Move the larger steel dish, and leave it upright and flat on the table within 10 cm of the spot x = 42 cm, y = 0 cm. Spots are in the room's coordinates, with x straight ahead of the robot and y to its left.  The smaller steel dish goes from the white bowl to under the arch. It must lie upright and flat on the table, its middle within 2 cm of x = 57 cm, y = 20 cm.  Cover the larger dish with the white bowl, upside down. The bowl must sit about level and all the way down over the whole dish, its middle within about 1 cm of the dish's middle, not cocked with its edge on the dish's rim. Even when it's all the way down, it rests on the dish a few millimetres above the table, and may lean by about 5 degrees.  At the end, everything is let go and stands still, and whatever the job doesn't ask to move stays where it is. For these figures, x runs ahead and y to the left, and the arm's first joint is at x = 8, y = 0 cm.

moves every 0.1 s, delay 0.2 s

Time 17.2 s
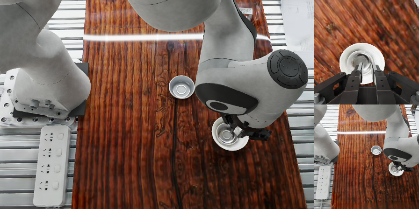C568 R556686306500600500582500443016e476542325

R501502499
hold
hold
hold
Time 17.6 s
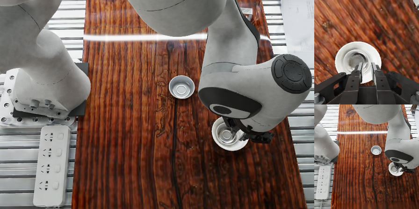C568 R557687304500600500583500444016e478543324

R502506500
R503512500501499500500
R502514499
R501511499
R500507499
R501507500
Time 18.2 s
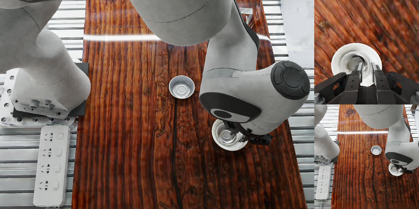C568 R557691304499600501583501444016e480545323

R501508500
R501508500
R500504500
hold
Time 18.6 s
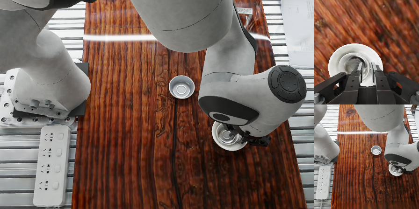C568 R557694304500600501583501445016e482547322

R500500499499500499484
R500500499499500499484
R500500500500501500486
R499501501500500500491
